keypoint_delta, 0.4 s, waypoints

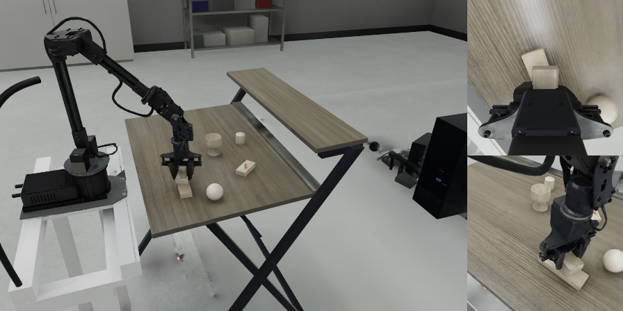R -127 509 787, 3 100 0, 100 -3 -6, 29. Camera 554, 0 50 87, 100 0 0

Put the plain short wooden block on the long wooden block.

R499520500506499499484501500
